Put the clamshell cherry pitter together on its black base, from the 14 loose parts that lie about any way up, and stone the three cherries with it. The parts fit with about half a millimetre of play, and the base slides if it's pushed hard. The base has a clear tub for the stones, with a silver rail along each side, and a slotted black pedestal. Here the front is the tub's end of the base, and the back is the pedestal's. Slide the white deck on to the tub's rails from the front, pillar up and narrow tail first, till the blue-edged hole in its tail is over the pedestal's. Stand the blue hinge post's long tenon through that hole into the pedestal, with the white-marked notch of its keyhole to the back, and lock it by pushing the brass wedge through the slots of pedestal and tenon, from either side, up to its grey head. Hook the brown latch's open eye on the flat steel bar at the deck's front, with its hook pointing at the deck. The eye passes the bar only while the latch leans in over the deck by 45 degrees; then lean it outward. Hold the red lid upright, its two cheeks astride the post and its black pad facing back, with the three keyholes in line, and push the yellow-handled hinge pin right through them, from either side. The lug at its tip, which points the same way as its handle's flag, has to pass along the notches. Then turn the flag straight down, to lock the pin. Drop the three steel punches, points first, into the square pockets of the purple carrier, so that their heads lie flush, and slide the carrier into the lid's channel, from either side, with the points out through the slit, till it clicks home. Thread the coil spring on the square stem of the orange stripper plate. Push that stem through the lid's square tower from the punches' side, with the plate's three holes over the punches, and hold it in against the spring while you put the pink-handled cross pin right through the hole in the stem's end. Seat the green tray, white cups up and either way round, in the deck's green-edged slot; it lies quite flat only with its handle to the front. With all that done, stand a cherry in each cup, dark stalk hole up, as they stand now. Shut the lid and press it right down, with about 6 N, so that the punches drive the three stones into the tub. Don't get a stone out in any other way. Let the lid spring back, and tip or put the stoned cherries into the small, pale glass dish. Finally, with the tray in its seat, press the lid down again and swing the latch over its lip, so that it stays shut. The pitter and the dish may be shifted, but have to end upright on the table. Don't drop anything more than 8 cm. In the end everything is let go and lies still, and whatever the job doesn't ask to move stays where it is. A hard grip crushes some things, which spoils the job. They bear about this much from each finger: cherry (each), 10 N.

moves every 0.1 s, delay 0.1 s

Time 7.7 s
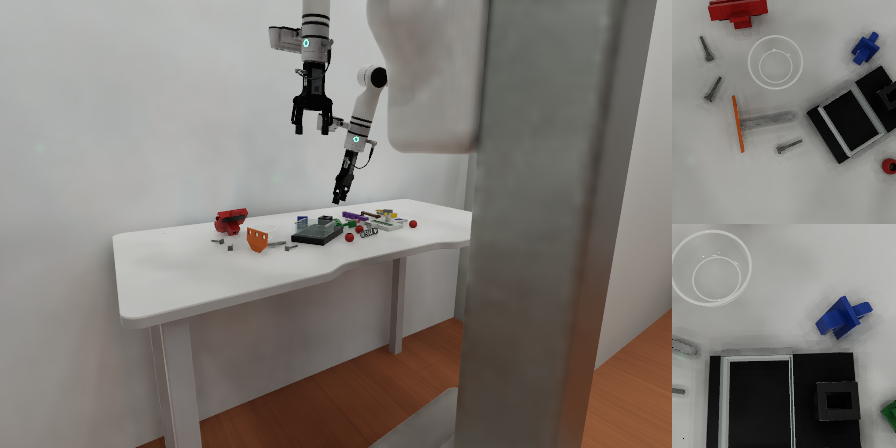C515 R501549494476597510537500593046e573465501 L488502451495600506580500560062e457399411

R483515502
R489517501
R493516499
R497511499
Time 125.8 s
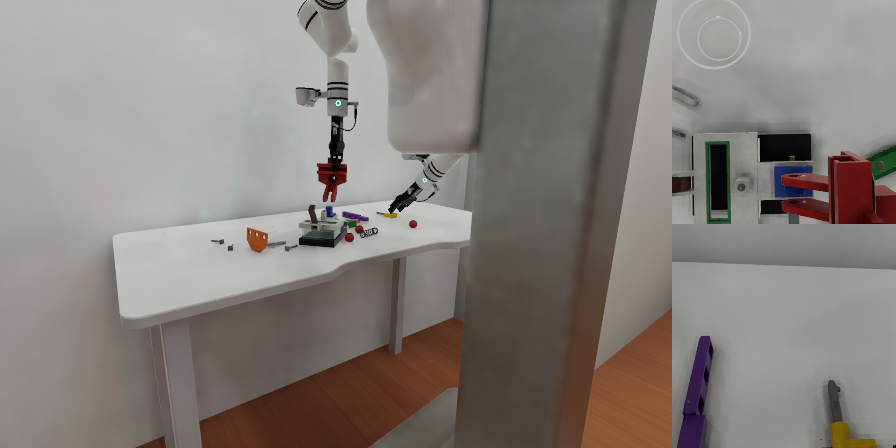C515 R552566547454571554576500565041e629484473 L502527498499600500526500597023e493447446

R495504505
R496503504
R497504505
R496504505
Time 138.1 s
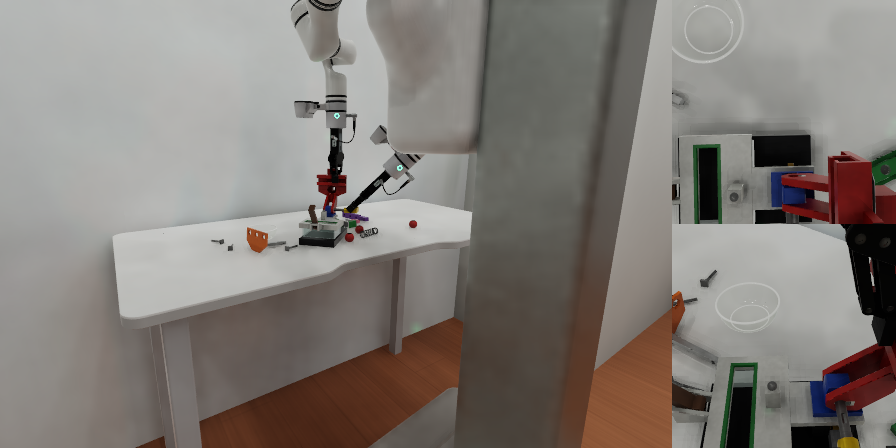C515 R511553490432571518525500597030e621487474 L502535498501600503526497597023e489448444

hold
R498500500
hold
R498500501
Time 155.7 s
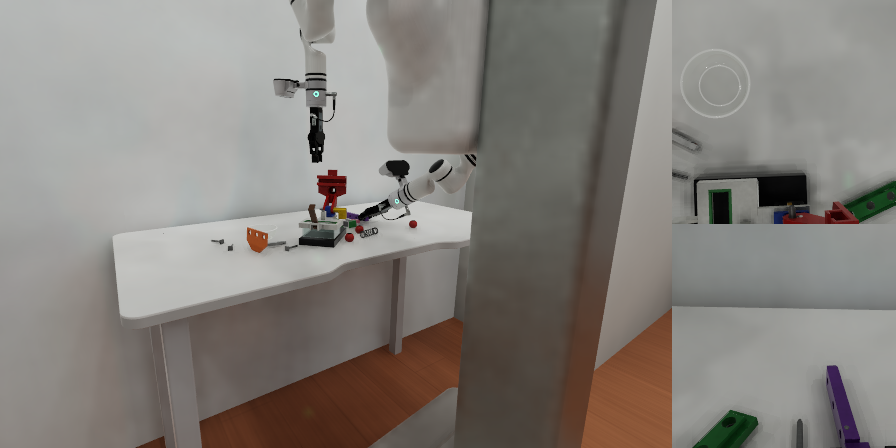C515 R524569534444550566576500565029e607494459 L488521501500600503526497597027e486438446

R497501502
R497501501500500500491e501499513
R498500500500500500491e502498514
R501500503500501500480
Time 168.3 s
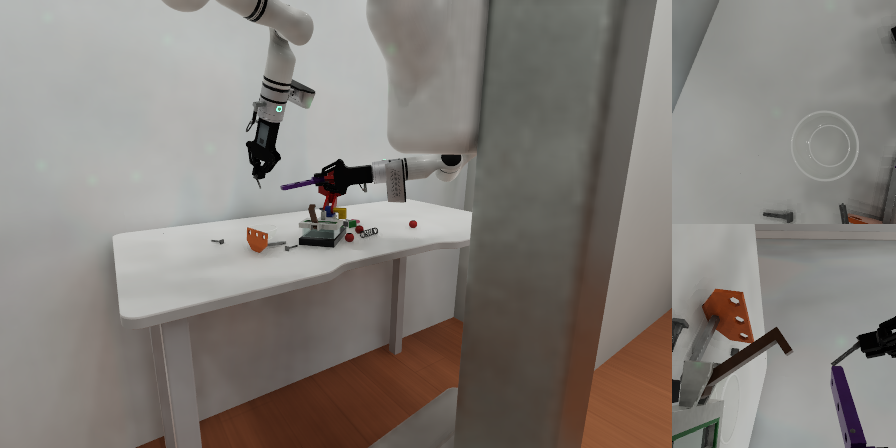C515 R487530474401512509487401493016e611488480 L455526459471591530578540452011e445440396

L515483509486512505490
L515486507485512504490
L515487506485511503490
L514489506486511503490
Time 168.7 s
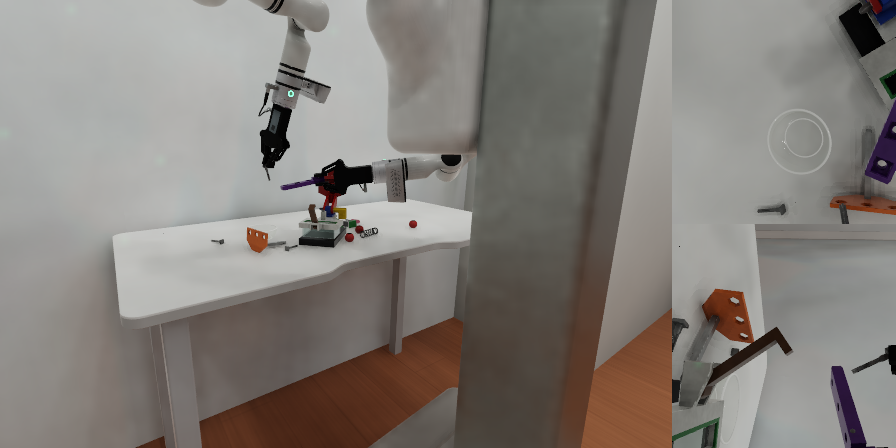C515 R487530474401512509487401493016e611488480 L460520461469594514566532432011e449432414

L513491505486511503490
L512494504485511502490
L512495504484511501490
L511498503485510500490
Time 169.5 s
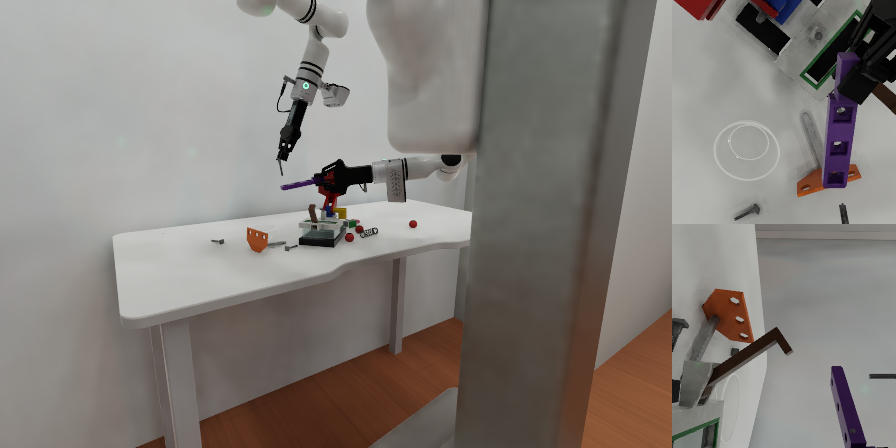C515 R487530474401512509487401493016e611488480 L468519464467593486544502410011e465430434

L503508502499501500490
L503507501
L502507500
L501507500
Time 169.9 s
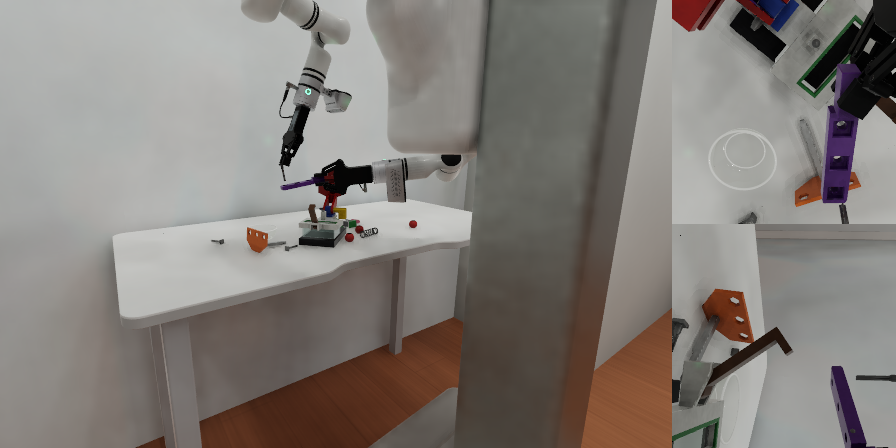C515 R487530474401512509487401493016e611488480 L469521464467593485544501410011e466432435

L501506500
L500503500
hold
hold
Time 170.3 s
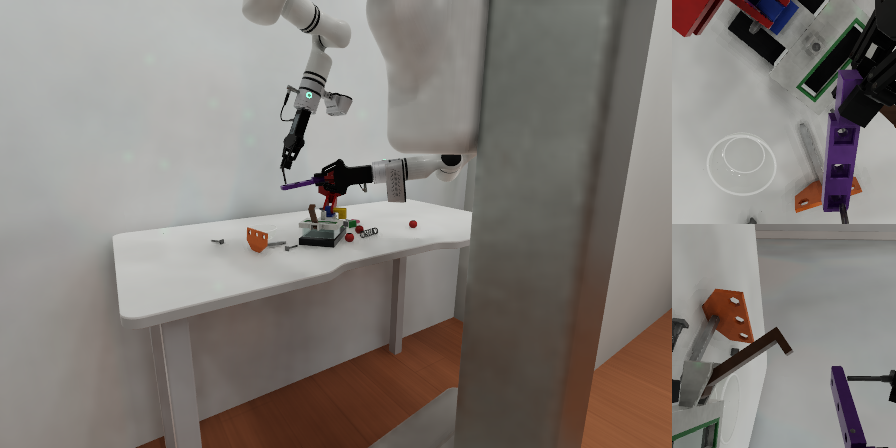C515 R487530474401512509487401493016e611488480 L469523464467593485544501410011e466433435

hold
L500502500502502501490
L501504501504502501490
L501503501503502500490
L500501500502501500490
L500501500
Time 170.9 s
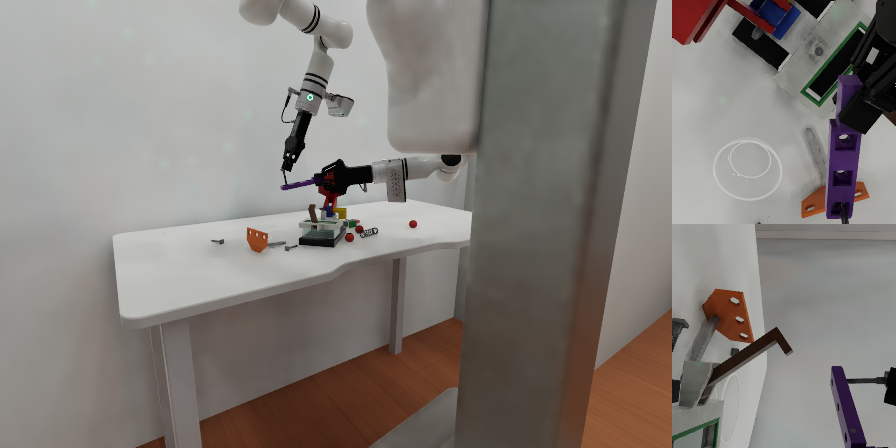C515 R487530474401512509487401493016e611488480 L470524465467594490542505409011e465434434

L499501500
L499501500
L499502500
L500502501
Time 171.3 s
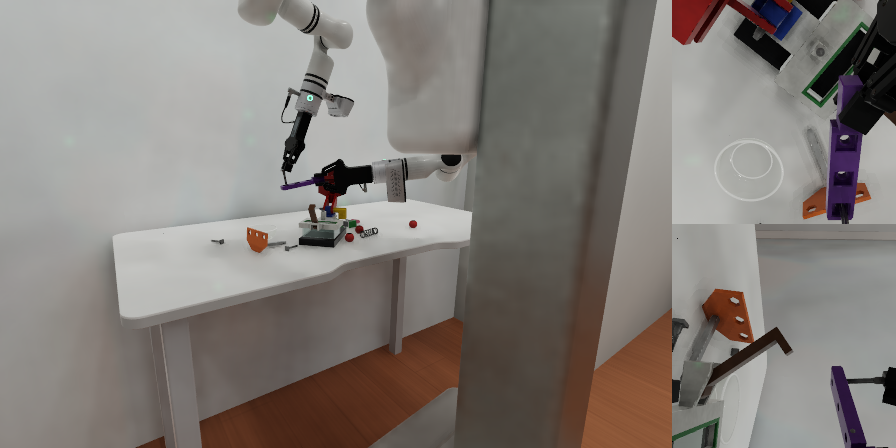C515 R487530474401512509487401493016e611488480 L470524465466594490542506409011e465434434

hold
L502501500
L501502500
L501502500
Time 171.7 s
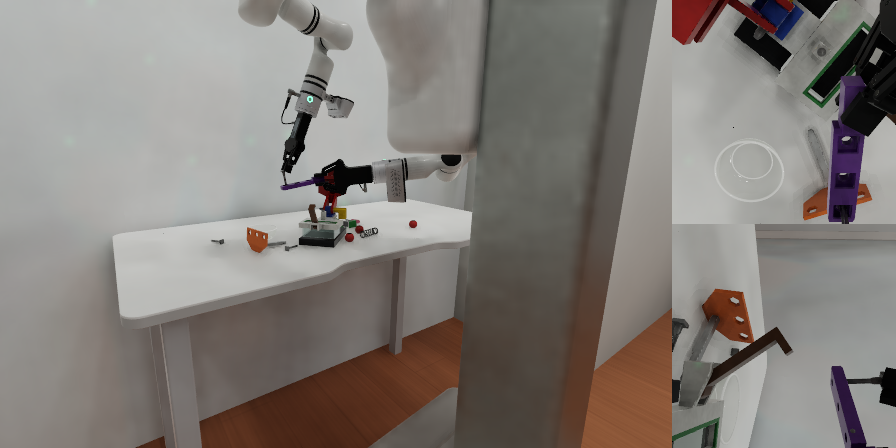C515 R487530474401512509487401493016e611488480 L470525465466594490542506409011e465434434

L501502499
hold
L500502500
L501502500
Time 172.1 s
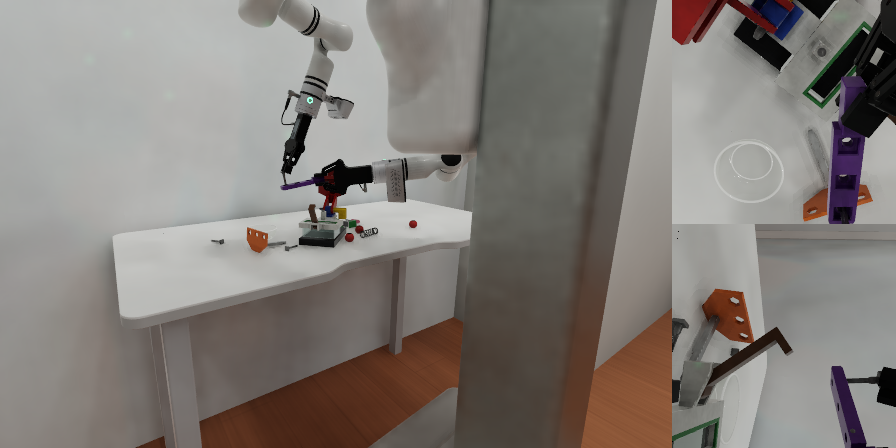C515 R487530474401512509487401493016e611488480 L470526465466594490542506409011e465435434

hold
L501502500
L501502500
hold
hold
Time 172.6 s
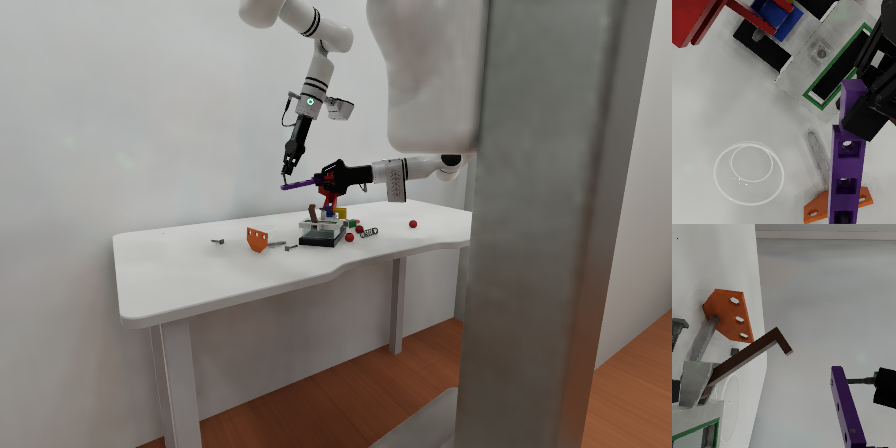C515 R487530474401512509487401493016e611488480 L470526465466594490542506409011e465435434

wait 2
L501504500
L501507500
L501505500
L501505500
L501506501
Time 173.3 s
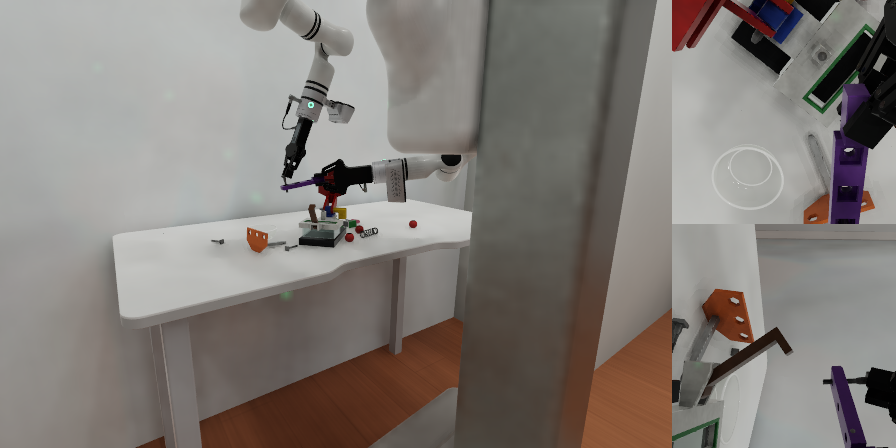C515 R487530474401512509487401493016e611488480 L470528465466594490542506409011e466436435

L501506501
L501505501
L501505500
L501503500
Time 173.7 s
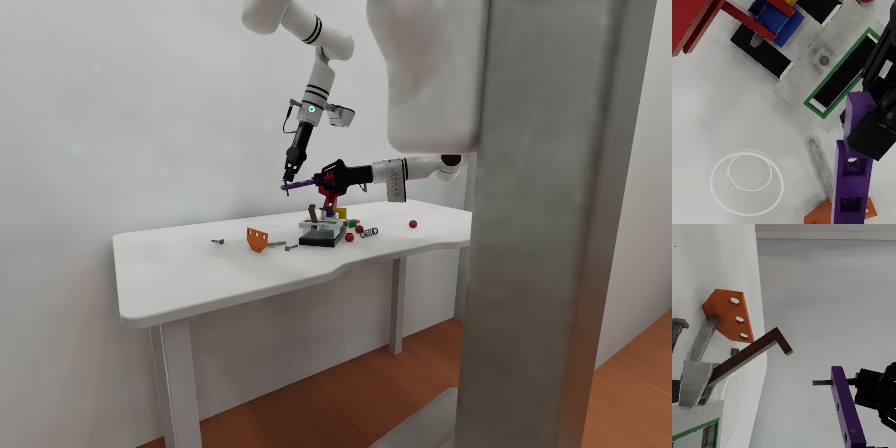C515 R487530474401512509487401493016e611488480 L471531465466594490542506409011e466438435

hold
hold
hold
L500500500500500500514
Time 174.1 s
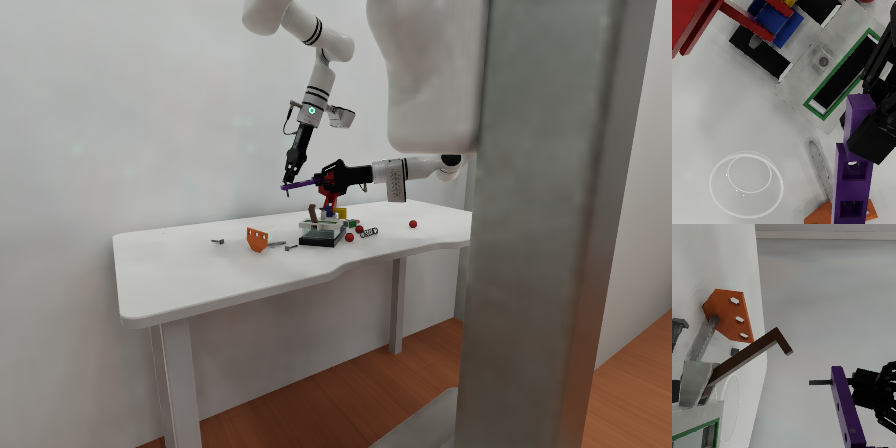C515 R487530474401512509487401493016e611488480 L471531465466594490542506409011e466438435

L500500500500500500505
hold
hold
hold
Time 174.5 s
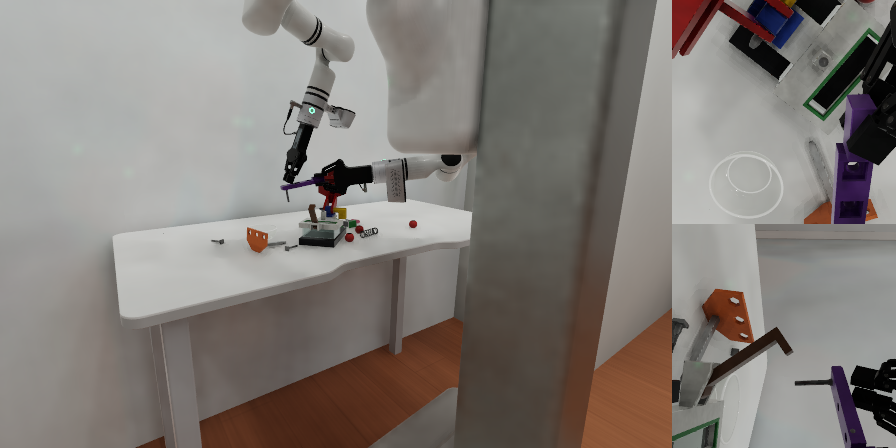C515 R487530474401512509487401493016e611488480 L471531465466594490542506409016e466438435

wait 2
L502493501
L505486501
L507479503
L507476504
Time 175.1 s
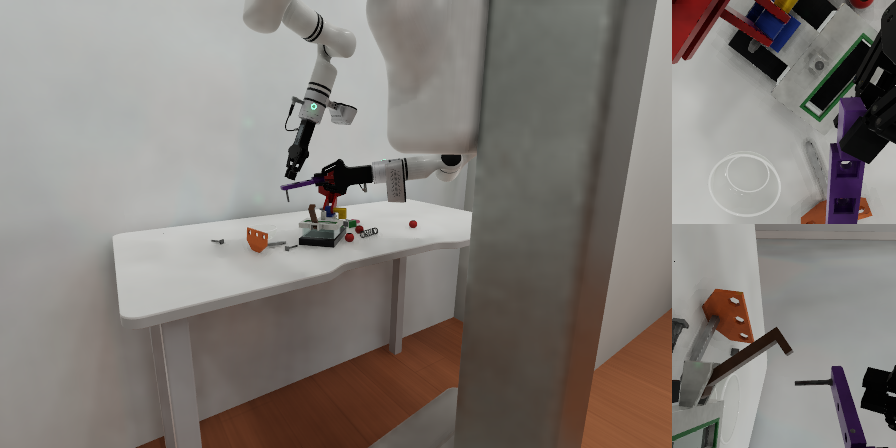C515 R487530474401512509487401493016e611488480 L472528465467594490542505409016e467436435

L503484503
L500494502
hold
hold
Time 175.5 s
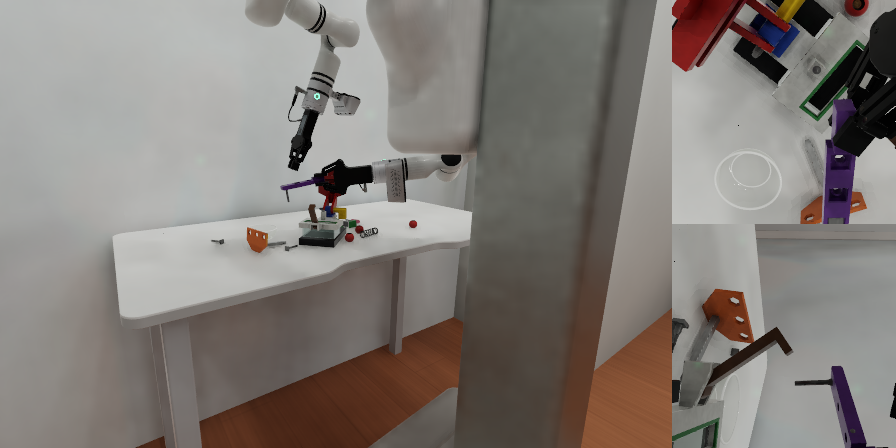C515 R487530474401512509487401493016e611487481 L474523466467594490542505409016e467434436

hold
R513497504 L499501498502497499506
R525494509 L498503495503493497506
R533495514 L497507492503491496500
R534495514 L497510492503490495500
R535494514e532485502 L497511492503490495500
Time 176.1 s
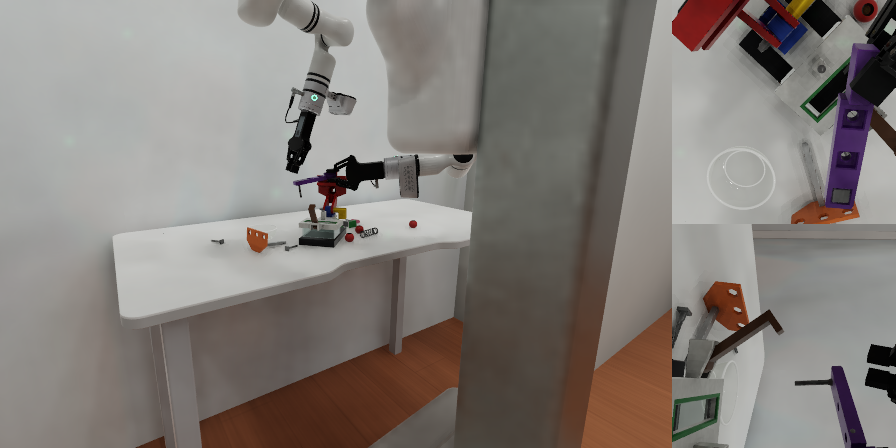C515 R499527478401512509487401493016e620483483 L473526464473596491552507415021e463435433

R522497509e523492495 L497507495502494497500
R522499508 L498509495502494497500
R529495510 L499514494503491496500
R535494514 L497517491502490496500
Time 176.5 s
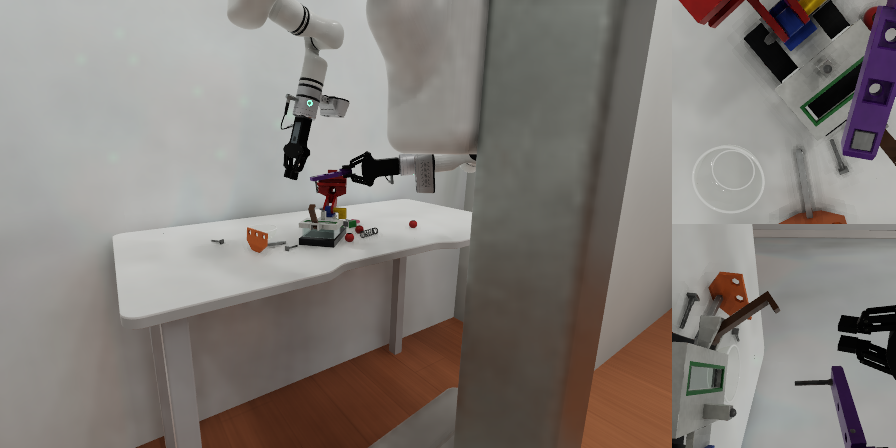C515 R509525482401512509488401493016e629479484 L473530461478597491563507422021e459438428

R522497509e519488498 L498511494501494497500
R522496508e519489495 L498514494501493497500
R529494509 L498520493502490496500
R533495513 L497523491502490496500
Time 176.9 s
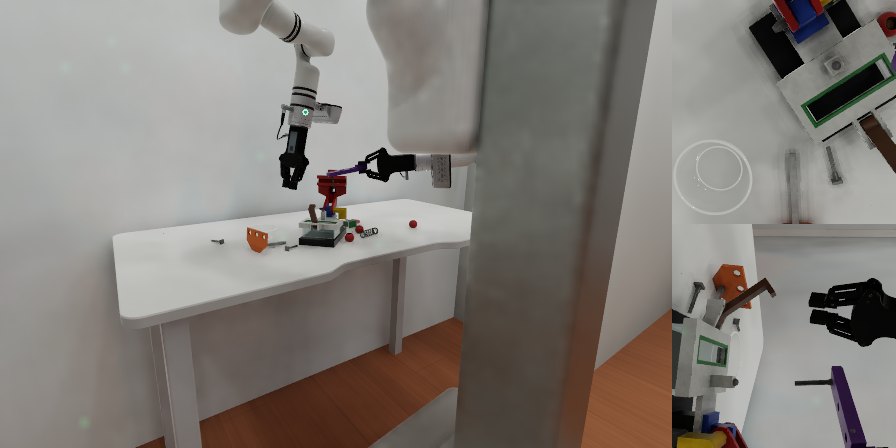C515 R519523486401512509487401493016e636473485 L472536459485598492572505430021e457441424

R522497508 L497516493501494497500
R516497506e512491495 L498516494501494497500
R516497505e512492493 L497519495501492497500
R516498505 L497519493500493498500
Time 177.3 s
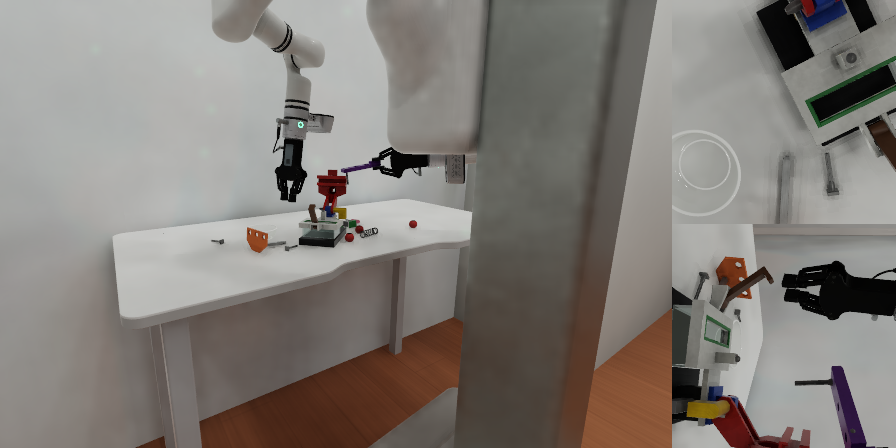C515 R527521489401512509487401493016e641468486 L471544456490599492579503438021e455446420

R513499505 L500516494500495498500
R509499504 L501511496500496498500
R505501501 L500509497500497498500
R503501500e504501493 L500509498501497499500
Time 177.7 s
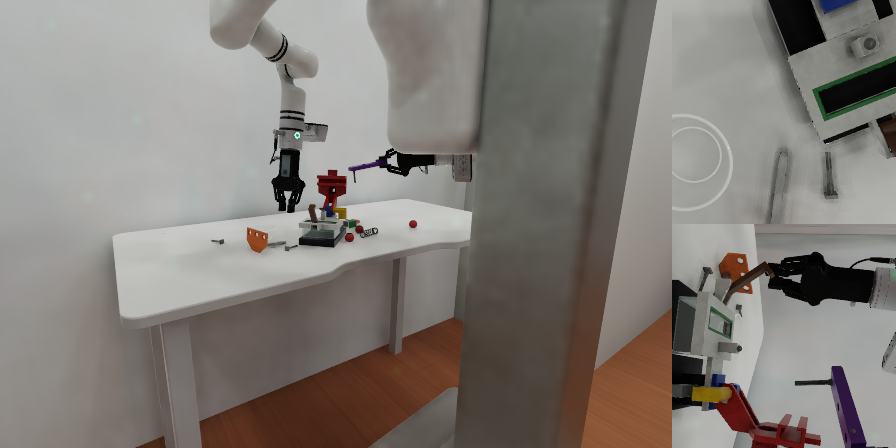C515 R530520490401512509487401493016e643466485 L471548455492599492582502443021e454449417

Re504501492 L500509497501497499500
R501502499 L500508497
L500508497500498499500
L500507498
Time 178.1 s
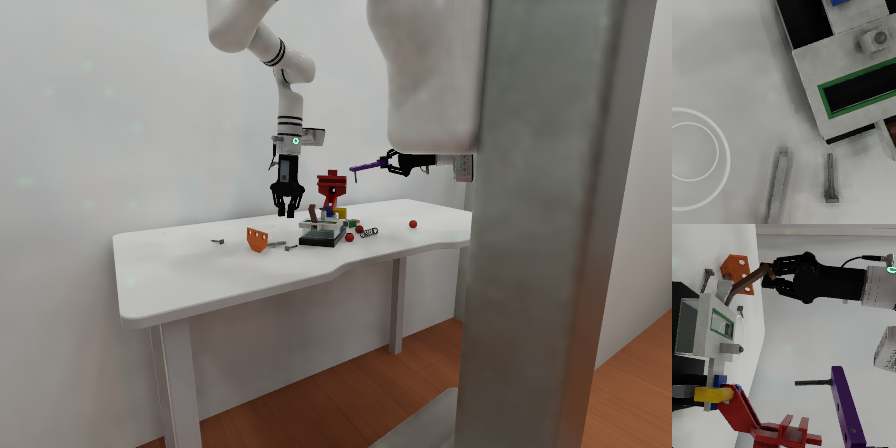C515 R531520490401512509487401493016e644466483 L471551454494600493584501446021e454451416

L500504498
L501502499
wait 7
L500512500
L499523499500499499500
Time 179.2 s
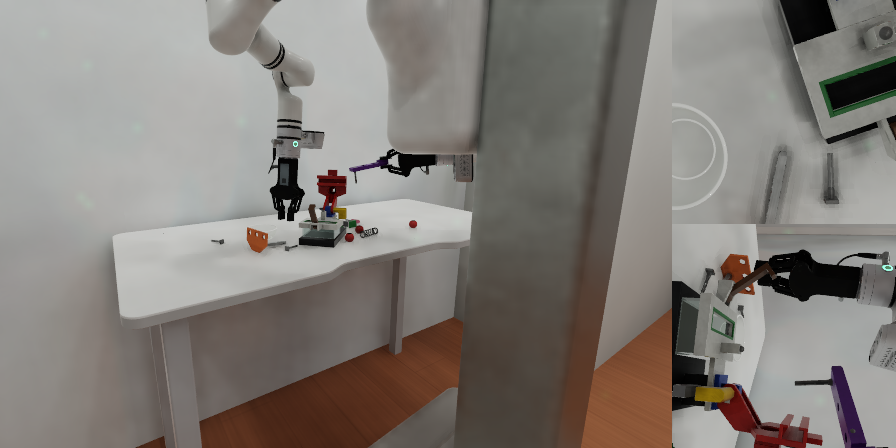C515 R531520490401512509487401493016e644466483 L471553454494600493585501447021e454452415

L499527497
L500524497
L501518498
L500514499
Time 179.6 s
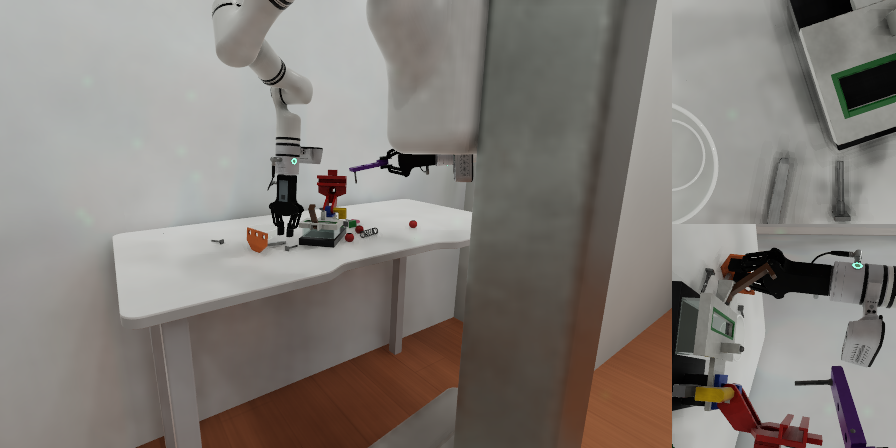C515 R531520490401512509487401493016e644466483 L470564453495600493585500447021e457458415

L499512499
L500511499
L500509499
L500507499
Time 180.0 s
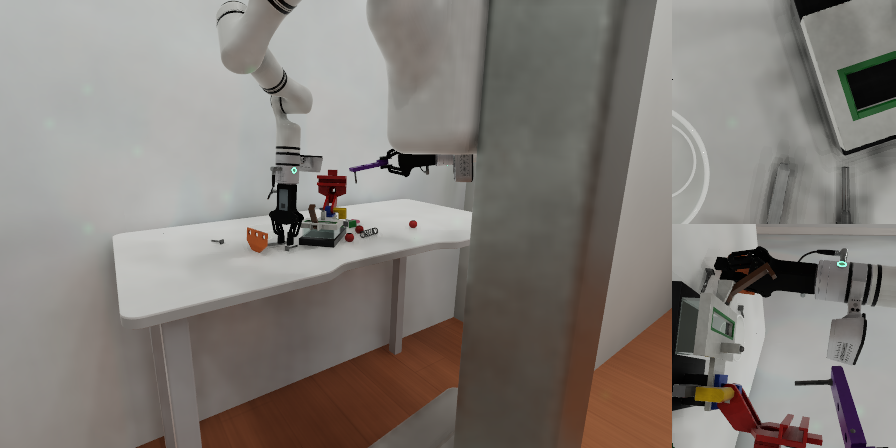C515 R531520490401512509487401493016e644466483 L470568453495600493585500447021e458460415

L499507499
L499506499
L499504499
L499503500
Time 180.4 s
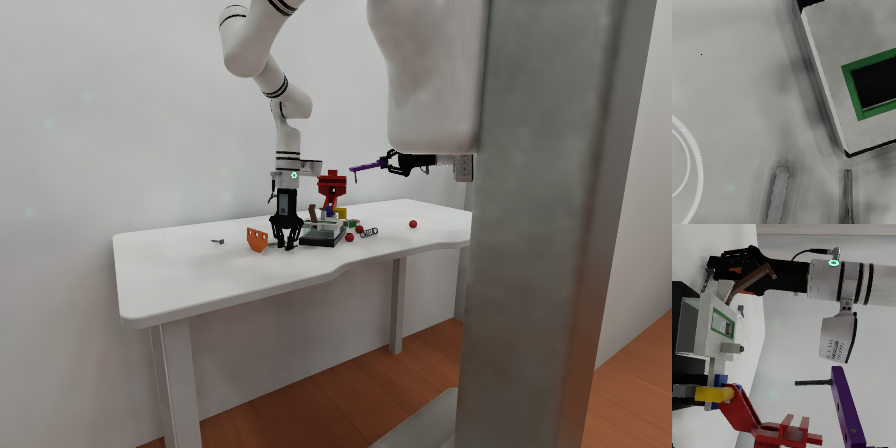C515 R531520490401512509487401493016e644466483 L470570452495600493585500447021e459462415

L499503500500500500495
L500502500500500500495
L499501500500500500481
L499500500500500500483
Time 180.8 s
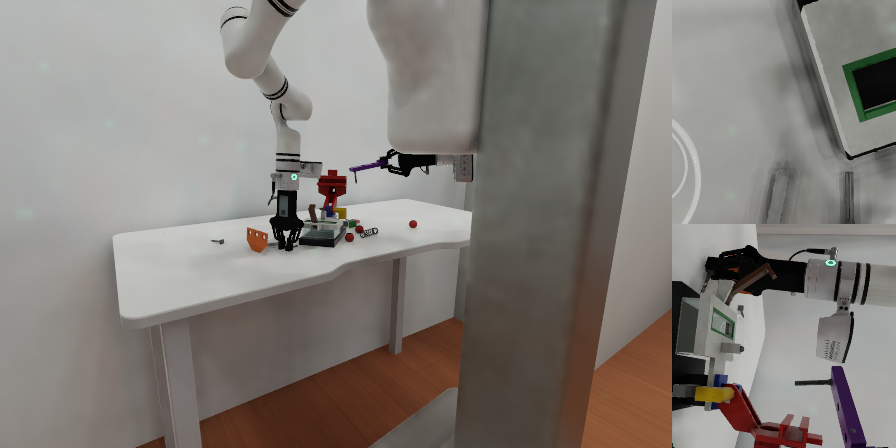C515 R531520490401512509487401493016e644466483 L470571452496600493585500447014e460462415

L499500499500500500490
L499500499500500500490
L499500500500500500490
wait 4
R502504497 L499491499
R503508495 L499482499
R489513491 L498483500
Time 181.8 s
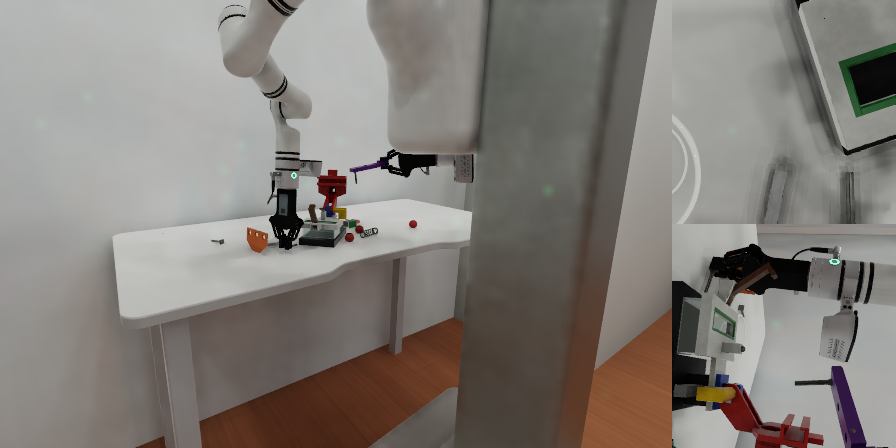C515 R532522489401513509487401493016e643468482 L470568451496600492585499447011e458461414

R475515489 L496489501
R471512489 L496492500
R469510491 L497493500500501501490
R467510491 L496494499
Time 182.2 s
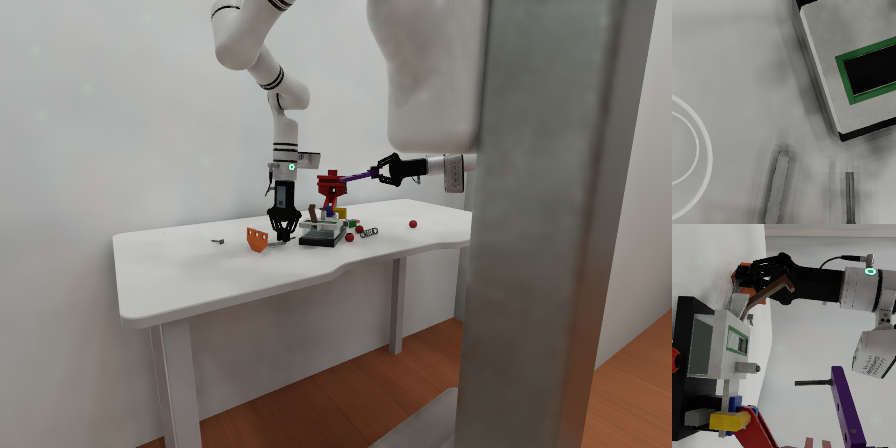C515 R521528485401513509486401492016e637475480 L469565451495600492585500447011e456458413

R467509490e480521488 L496495499
R467507490e479520487 L495495498501501500490
R466506487 L496495498501502500490
R467504488 L496496499
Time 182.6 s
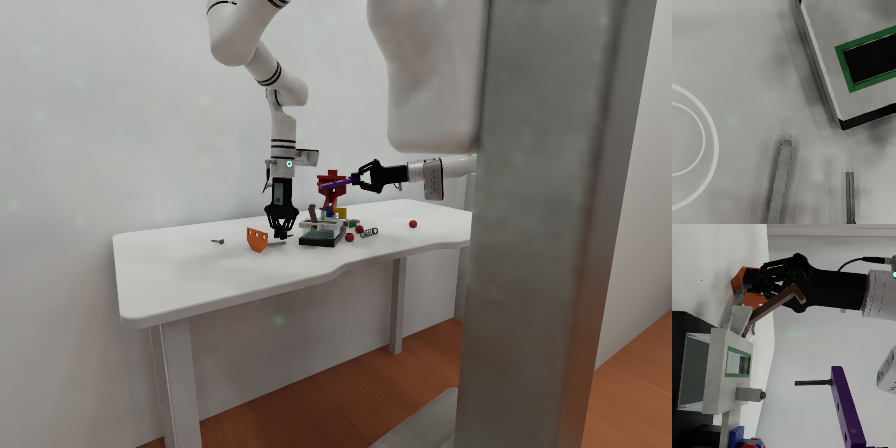C515 R510531482401513509486401493016e630482476 L467563450495600493584500446011e455457412

R466501488 L496495499503504501490
R465500488 L495494498505507502490
R473498490 L494495497504505502490
R477496491 L493494497504505502490
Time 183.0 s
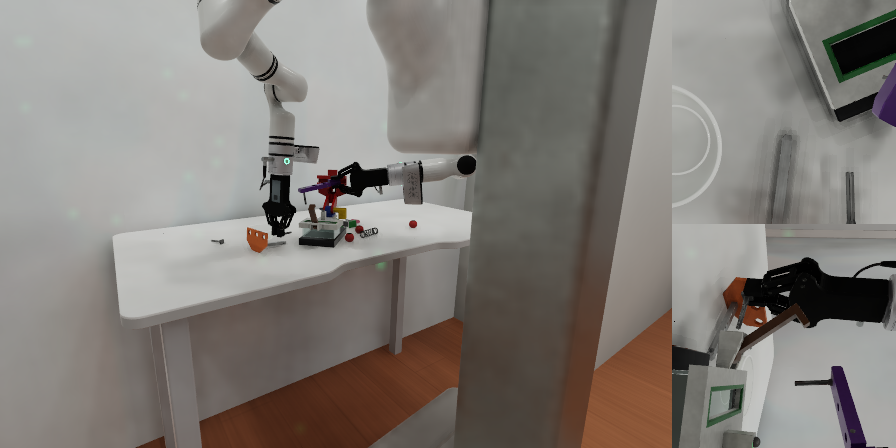C515 R496532476401512509487401493016e620488472 L466561449493600498580505441011e452455407

R476496492 L493493497505508503490
R480495492 L493492496505508504490
R486495494 L494492497505508503490
R493498497 L493491498506509504490
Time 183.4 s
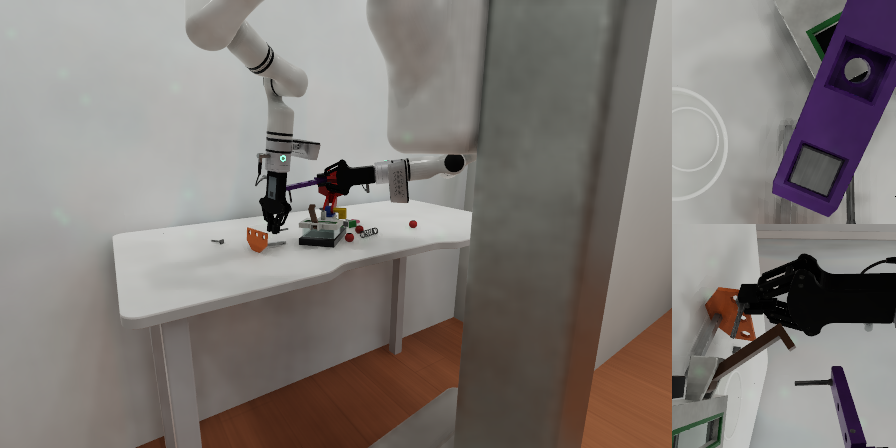C515 R488531474401513509486401493016e616490470 L464558448489599506572513432011e449452401

R497498499 L492490497507510505490
L492487497508513506490
L491484497508514507490
L492482497508514508490
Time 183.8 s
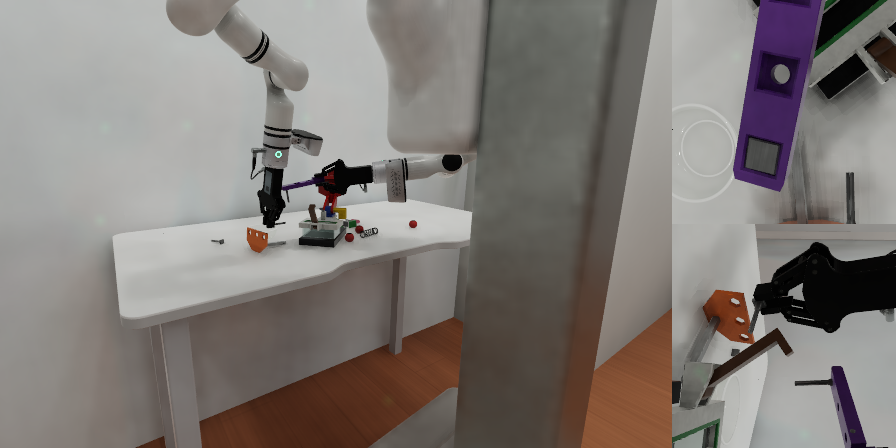C515 R488531473401513509487401493016e615491469 L461554447483597518560524424011e447450395

L492482498508514509490
L494482499508515510490
L494482499508514510490
L495483500507513510490
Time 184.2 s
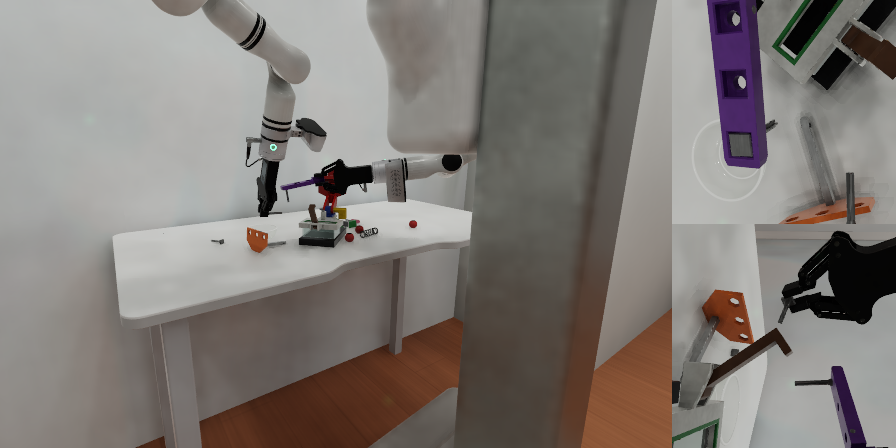C515 R487530473401512509487401493016e615491469 L458546447475590535535543417010e445447385

L495483501507513511490
L495487505507514512490
L493491506507513512490e502502488
L495491507507512512490e503504489
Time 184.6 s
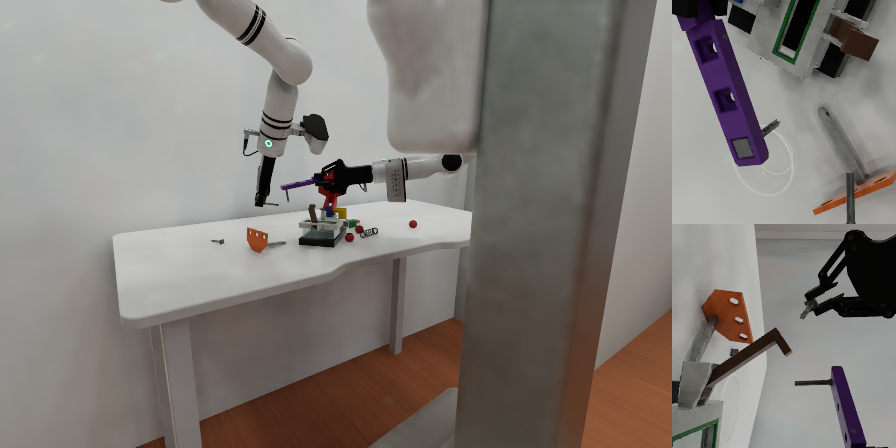C515 R487530473401512509487401493016e615491469 L456541448469582548513553416010e446448378

L497489507507512513490
Re499499506 L501488505506511513490
Re499499506 L503487504506511513490
L506484505507511513490
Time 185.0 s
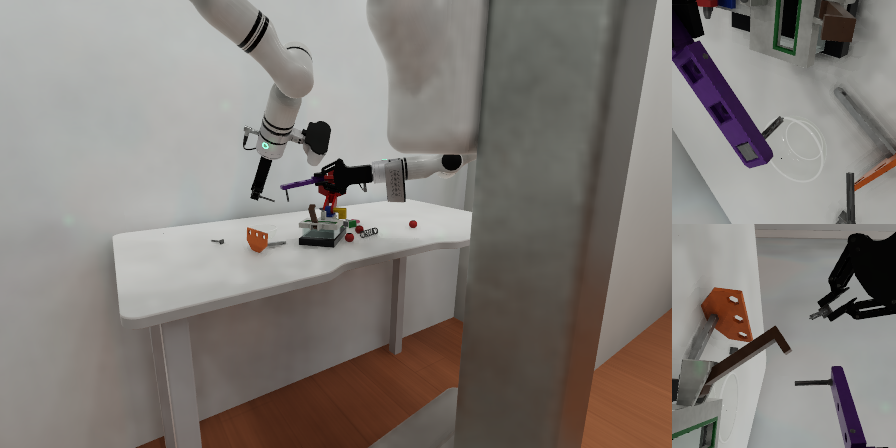C515 R487530474401512509487401493016e614490470 L454535451463569562484561423010e448452373

L507483504506510514490
L508480505506509515490
L510478506506509515490
L511477506506508515490e506512500
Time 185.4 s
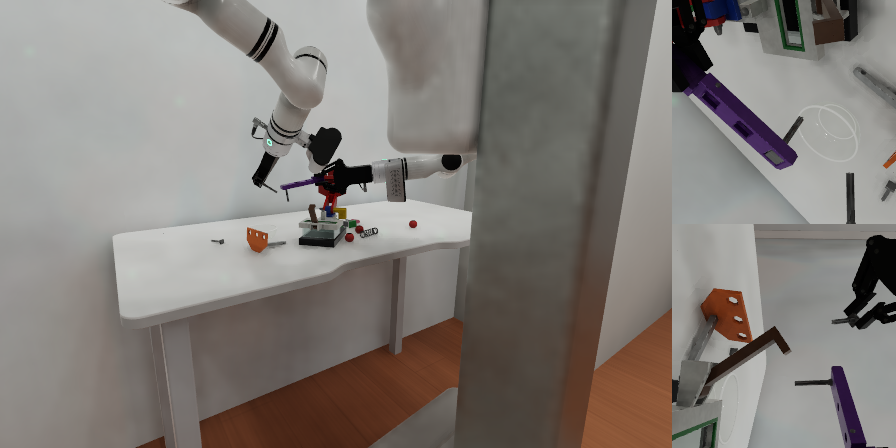C515 R487530474401512509487401493016e614490471 L457528453460556572462561431010e451456369

L510476507506508515490e505512503
L510479510506508516490
L509485510506507516490
L511490510505506516490
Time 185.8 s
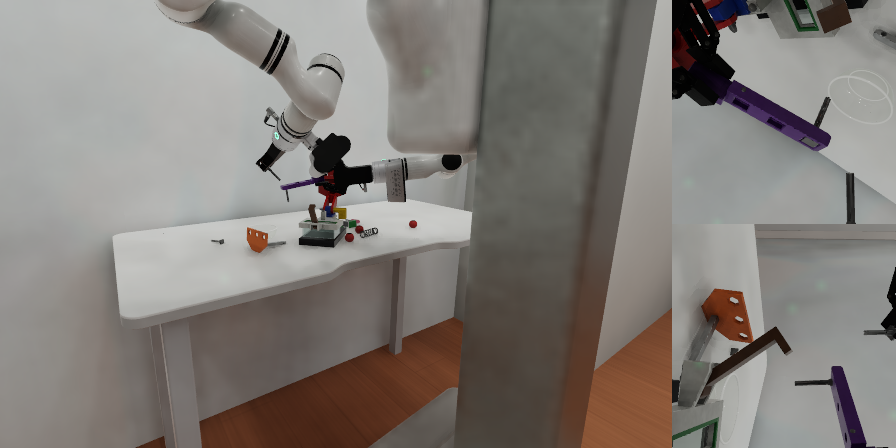C515 R487530474401512509487401493016e614490471 L461519456457539582437552442010e454462370

L511491510505505516490
L512492511506505516490
L512494511506505517490
L513496511506504517490
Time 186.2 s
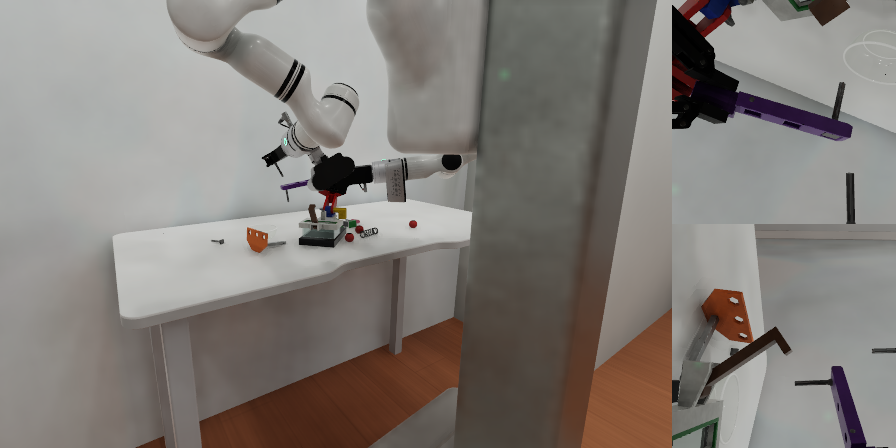C515 R487530474401512509487401493016e614490471 L464516459455523586423539450010e459470371

L514496511505503517490
L516498512505503517490
Re499499506 L516500512506502516490
Re498499506 L511500507504501509490
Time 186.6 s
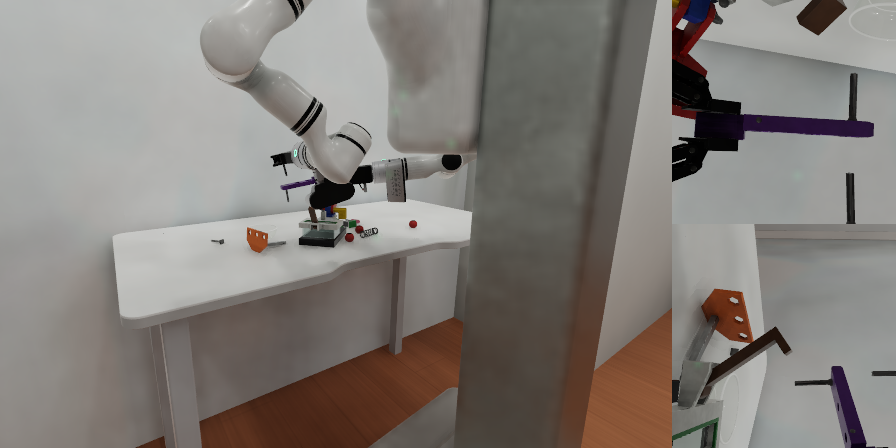C515 R487530473401512509487401492016e614490471 L468515463455506589413520455010e466478375

L510501506502501503490
L508503506
L508503506501500501490
L507502505
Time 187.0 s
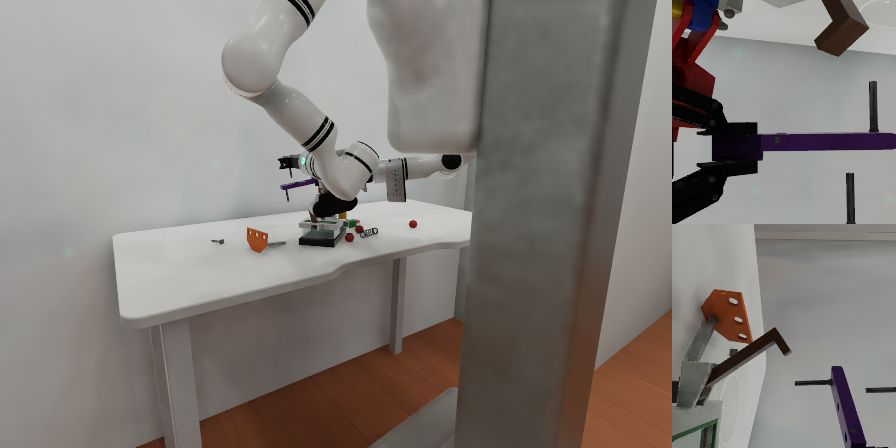C515 R487530474401512509487401493016e614490472 L472517466456500590411515457011e471482377

L506502505501500501490
L504501504
L503502502
L502504502
